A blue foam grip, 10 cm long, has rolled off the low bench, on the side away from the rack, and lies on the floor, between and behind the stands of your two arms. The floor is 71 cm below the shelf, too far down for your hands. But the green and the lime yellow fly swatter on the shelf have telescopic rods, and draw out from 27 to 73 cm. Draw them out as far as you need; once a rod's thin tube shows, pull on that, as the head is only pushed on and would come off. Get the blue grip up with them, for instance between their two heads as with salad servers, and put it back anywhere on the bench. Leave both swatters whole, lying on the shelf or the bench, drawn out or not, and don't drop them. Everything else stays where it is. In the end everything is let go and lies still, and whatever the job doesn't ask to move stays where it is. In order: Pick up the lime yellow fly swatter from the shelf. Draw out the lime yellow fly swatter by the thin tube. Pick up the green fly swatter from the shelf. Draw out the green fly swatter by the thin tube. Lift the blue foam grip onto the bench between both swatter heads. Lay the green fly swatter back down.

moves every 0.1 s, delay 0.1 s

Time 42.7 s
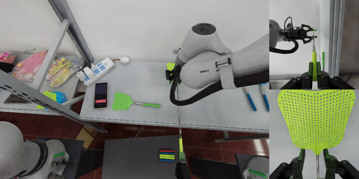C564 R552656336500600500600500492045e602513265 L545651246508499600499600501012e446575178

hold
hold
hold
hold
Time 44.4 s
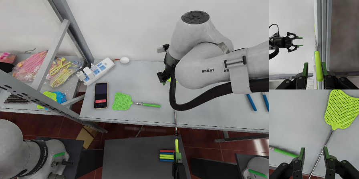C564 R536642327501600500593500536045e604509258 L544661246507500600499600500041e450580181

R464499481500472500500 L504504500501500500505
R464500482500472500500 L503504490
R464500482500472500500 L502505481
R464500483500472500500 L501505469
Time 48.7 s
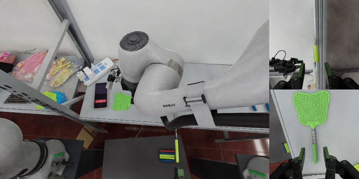C564 R498641308500600500516500599045e591517260 L543662231507500600500600500046e451583182

hold
hold
hold
hold
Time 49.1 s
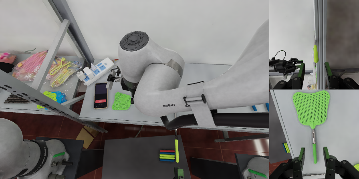C564 R498641308500600500516500599045e591517261 L544662231507500600500600501046e451584182

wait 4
R501510499
R502521499500499500500
R504535499
R506543499500498500500
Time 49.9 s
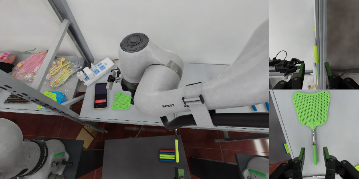C564 R498644308500600500516500599045e590519262 L544662231507499600499600501046e451584182

R506536499
R506532499
R504525499
R504521499
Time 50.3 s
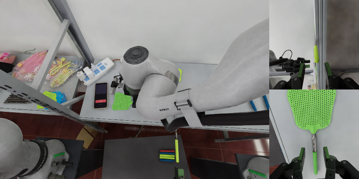C564 R499655307500600499515501599045e587523265 L544662231507500600499600500046e451584182

R504518499
R503516499
R503513500
R503511500
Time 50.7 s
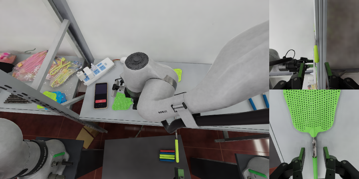C564 R499660307500600499514501599045e585525266 L544662231507500600499600500046e451584182

R502510500
R502510500
R502510500
R502507501
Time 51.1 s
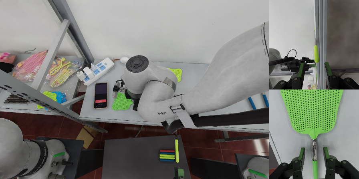C564 R500663307500600499514501599045e585527266 L544662231507500600499600501046e451584182

R501504501
R501501501
hold
hold
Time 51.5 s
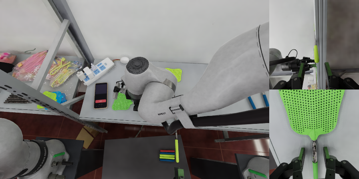C564 R500664307500600499514501599045e584527267 L544662231507500600499600501046e451584182

R501500501502499500460
R501500501502499500460
R501500501501500500460
R502500500501500499468
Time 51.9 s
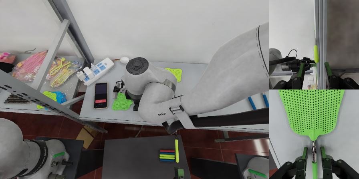C564 R499664307500600500513500599023e584527267 L544662231507500600499600501046e451584182

R502500500500500499478
R502500500500500500487
R502500500500500500492
R502500500500500500492
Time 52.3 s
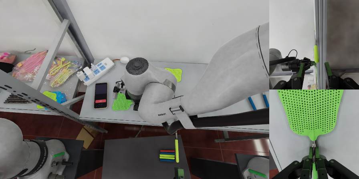C564 R499664307500600500514500599009e584527267 L544662231507500600499600501046e451584182

R502500500500500500492
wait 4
R502488500 L494498500500501500518
R502475500 L488497501500501500518
R502464496500505500492 L479494501500500500515
R502456492500510499492 L471492501499500499505
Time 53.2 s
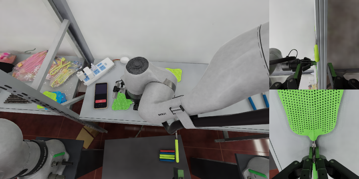C564 R499662308499600501514499599009e585526266 L542662231508498600498600503064e449583181

R505463484499517499492 L463490502
R506474477498522498492 L458487503497500499500
R507486473498525498492 L454486503496500499500e470457479
R508493472497526498492 L451486504496500499500e468456480
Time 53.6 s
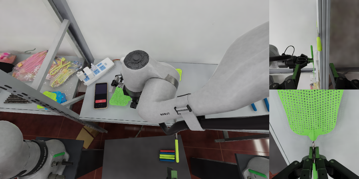C564 R498654306499600502533498595009e586522263 L533660231508496600499600504064e444577176

R508495474498527498492 L449486504496500499500
R507494476498527499492 L449486505497500499500
R506492477499527499492 L449488505496500499500
R505492477499527500492 L449488506496500499500
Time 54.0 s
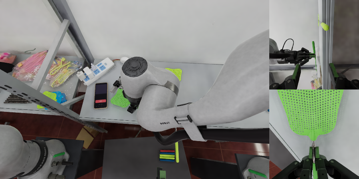C564 R499655300501600501556499583009e585521259 L520656232508496600499600504064e435569172

R505492477499528500492 L449489506496500499500e470460492
R504492477499528501492 L449489506496500500500e469462493
R504492478499528501492 L452490512496500500500
R504492478499527501492 L455491518496500499500
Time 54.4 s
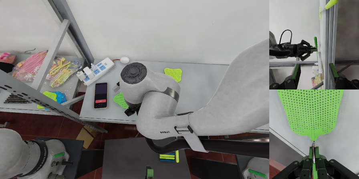C564 R498655295501600501577498564009e584520256 L508652234507496600499600504064e428562169

R505493478499527501492 L463494529496500499500
R505493477499527500492 L470496536496500499500
R505493477499527500492 L478498540496500500500
R504493478499525501492 L485499538497501500500e496485503
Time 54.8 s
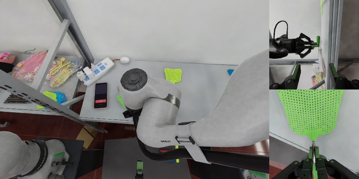C564 R499655290501600501591498542009e584518253 L500650243506497600500600503064e424557169

R504492482499520501492 L490500529497502500500e496488502
R504492483499518501492 L492500523498503500500
R504493484498517501492 L493501517498503500500
R504493485498517501492 L494501514498503500500
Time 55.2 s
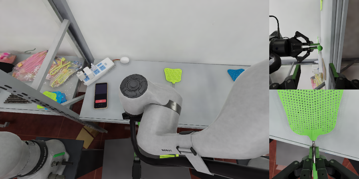C564 R498655286501600501597499524009e583518250 L498650252505498600500600502064e424555169

R504493486498513500492 L495501510498503500500
R504493486499513500492 L496501509499503500500
R503493485499514500492 L496502508499503500500
R503493484499515500492 L496502508499503500500
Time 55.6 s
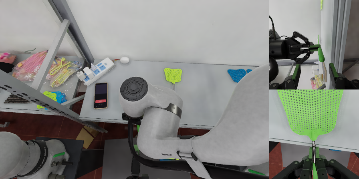C564 R498655284501600501599499510009e583517248 L498650256505498600500600502064e424555169

R503493485498513501492 L497503507498503500500
R504493485498512501492 L497503504498503500500
R504493486498513501492 L497503502
R504493488498510500492 L497503500
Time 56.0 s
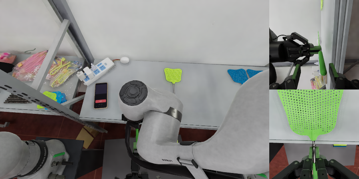C564 R498655282501600501600499498009e583517247 L498650258506498600500600502064e424555169

R504493490499506500492 L497503499
R504493492499503500492 L497502499
R504493493 L497502499
R504493493 L496502499
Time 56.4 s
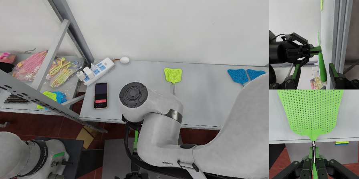C564 R498655281501600501600499494009e583516246 L498650258506499600500600501064e424555169

R504493493 L496502498
R503494493 L497502498
R503495495 L496502498
R502497497 L497502498
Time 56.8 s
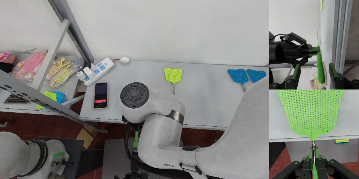C564 R499654279501600501600499493009e584515245 L498650258508499600500600501064e424554169

R502499499 L497502499
L498502499
L498503499
L499503499
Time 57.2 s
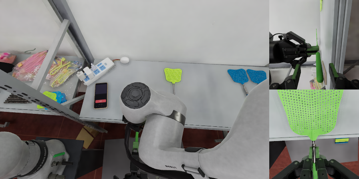C564 R499654279501600500600499492009e584515245 L497650258508500600500600500064e424553170

L499503499
L499502499
L498504498
L497506497
L497506497
L497506497
L498505498500500500460
L498504499500500500460
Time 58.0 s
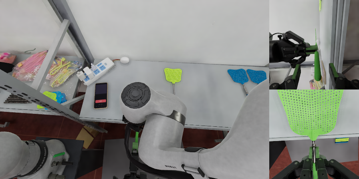C564 R499654279501600500600499492009e584515245 L497651257508500600500600500061e423553170

L499504499500499500460
L499503499501499500460
L499503499501499500460
L499503499501499500469
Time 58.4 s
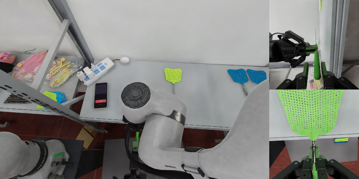C564 R500654279501600500600499493009e584515245 L497651257508500600500600500022e423553170

L499503500501499500479
R499502501 L500501500501499500488
R499502501 L500501500501499500488
R499502501 L500501500501499500488
R499502501
R499502501
R499502501
R500502501
R499502501500500500514
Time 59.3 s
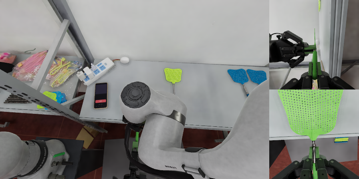C564 R499653279501600500600499493008e584515245 L496651257508500600499600500012e424554170

R499502501500500500512
R499502501500500500512
R500502501500500500510
R499502501
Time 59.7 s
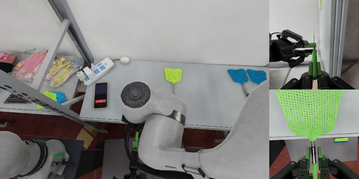C564 R499653279501600500600499493021e584515245 L496651257507500600499600501012e424554170

R499502501
R499502501
hold
hold
hold
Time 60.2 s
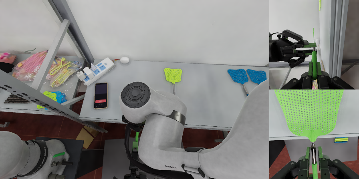C564 R499653279501600500600499493021e584515245 L496651257507499600499600501012e424554170

hold
hold
R499505510
R500509518
R501510527
